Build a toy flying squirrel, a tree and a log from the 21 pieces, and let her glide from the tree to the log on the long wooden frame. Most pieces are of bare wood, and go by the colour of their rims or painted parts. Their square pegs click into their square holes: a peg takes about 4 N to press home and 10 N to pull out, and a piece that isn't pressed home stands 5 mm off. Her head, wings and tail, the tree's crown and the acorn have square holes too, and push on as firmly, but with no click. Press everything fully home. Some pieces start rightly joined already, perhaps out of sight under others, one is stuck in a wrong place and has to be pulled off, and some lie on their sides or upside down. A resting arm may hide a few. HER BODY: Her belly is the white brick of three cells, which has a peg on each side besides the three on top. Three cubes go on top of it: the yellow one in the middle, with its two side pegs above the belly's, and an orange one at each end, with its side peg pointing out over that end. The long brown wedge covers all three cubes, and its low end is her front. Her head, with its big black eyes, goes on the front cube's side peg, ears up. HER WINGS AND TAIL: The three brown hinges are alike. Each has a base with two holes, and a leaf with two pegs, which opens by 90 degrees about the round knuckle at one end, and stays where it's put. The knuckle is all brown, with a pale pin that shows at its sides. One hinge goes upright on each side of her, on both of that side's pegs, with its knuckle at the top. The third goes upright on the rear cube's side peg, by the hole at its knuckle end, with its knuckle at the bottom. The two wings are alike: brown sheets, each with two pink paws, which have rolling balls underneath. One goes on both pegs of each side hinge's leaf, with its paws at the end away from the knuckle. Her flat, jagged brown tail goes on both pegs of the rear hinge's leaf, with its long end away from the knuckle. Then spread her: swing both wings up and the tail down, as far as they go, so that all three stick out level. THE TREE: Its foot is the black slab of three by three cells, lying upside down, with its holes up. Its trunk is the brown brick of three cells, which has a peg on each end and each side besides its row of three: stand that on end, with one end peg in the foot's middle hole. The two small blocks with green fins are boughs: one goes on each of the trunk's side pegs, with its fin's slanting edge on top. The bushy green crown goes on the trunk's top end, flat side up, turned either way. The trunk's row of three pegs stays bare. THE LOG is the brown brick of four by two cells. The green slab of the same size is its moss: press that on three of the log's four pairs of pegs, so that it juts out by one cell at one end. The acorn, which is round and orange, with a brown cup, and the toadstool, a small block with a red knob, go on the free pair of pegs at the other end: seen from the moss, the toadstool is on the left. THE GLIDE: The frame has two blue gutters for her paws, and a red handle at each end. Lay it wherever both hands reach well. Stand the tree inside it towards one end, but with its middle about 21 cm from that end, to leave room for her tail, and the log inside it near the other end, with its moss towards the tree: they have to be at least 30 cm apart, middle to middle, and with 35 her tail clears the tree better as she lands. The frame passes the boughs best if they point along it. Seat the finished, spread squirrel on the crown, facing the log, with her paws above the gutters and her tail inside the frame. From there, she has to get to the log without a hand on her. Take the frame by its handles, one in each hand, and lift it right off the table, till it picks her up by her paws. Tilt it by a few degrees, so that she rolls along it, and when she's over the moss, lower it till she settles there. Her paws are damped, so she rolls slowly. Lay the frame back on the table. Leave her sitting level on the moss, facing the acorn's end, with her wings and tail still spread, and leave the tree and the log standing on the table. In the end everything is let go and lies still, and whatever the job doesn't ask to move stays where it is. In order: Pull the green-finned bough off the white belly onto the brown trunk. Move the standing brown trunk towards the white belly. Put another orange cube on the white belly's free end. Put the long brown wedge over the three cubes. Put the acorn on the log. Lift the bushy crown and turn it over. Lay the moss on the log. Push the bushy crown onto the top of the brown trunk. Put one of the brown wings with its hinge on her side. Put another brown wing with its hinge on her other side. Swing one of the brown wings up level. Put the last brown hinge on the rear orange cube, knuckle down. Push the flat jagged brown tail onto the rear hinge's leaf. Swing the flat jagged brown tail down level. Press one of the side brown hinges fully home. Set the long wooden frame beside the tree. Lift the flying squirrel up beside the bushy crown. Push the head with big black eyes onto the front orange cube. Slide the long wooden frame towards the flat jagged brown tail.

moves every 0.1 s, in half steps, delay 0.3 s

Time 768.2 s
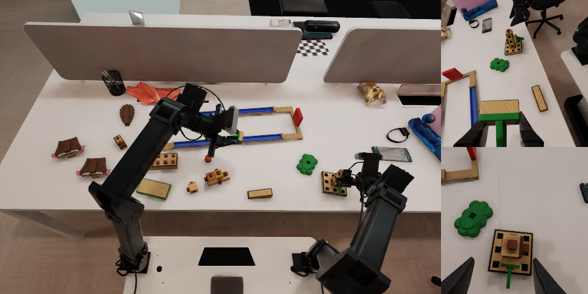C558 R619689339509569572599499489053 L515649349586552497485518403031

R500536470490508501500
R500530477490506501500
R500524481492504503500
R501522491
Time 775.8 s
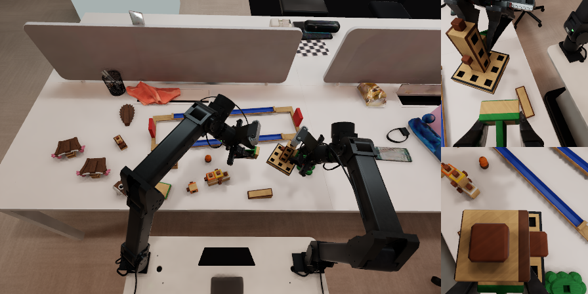C558 R563679352443574537555501583031 L529666346577561481476501403031

R457474479503476508490
R454472478503476509490
R462476481501480510490
R474482486501486508490
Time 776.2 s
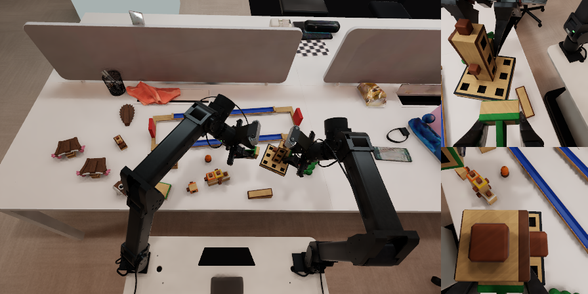C558 R554674349436572528540500592031 L529666346577561481476501403031

R476484487500488506490
R478484486500488506490
R478484486501488508490
R478486486501490508490
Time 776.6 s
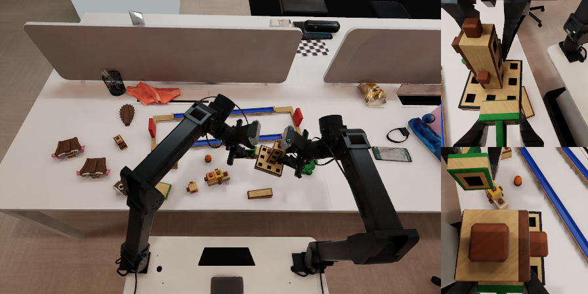C558 R550671347433571523532499595031 L529666346577561481476501403031

R477484489501490508490
R479482488501490508490
R482484489499490509490
R487490492498494507490
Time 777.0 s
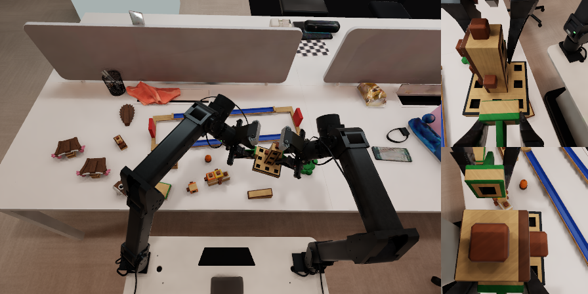C558 R547670345431570520527499596031 L529666346577561481476501403031

R489492493498496507490
R492492494499496504490
R492492494500496506490
R492492494500496506490
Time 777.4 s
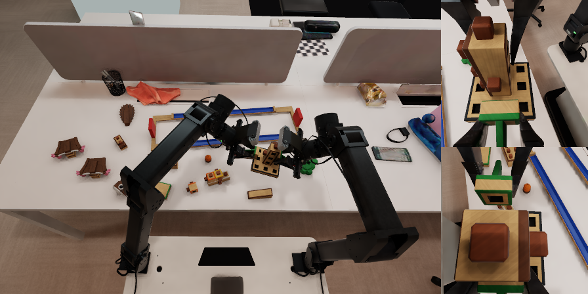C558 R546669345430569519525499597031 L529666346577561481476501403031

R494494496
R497496497
hold
hold
